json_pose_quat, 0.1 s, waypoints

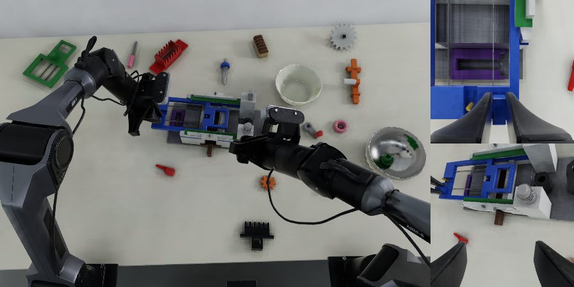R 258 -67 171, 50 43 -75, 4 -88 -47, 61. L 384 157 81, -5 -34 -94, -99 14 0, 12. Camera -17 -1 830, 40 1 -92, -2 -100 -2
{"right": {"position": [0.258, -0.067, 0.171], "rotation": [0.241, -0.934, 0.043, -0.258], "gripper": 0.061}, "left": {"position": [0.384, 0.157, 0.081], "rotation": [0.135, 0.645, -0.743, 0.114], "gripper": 0.012}}

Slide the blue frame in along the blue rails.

{"right": {"rotation": [0.246, -0.934, 0.043, -0.256], "gripper": 0.060}, "left": {"position": [0.380, 0.125, 0.083], "rotation": [0.134, 0.647, -0.742, 0.117], "gripper": 0.000}}
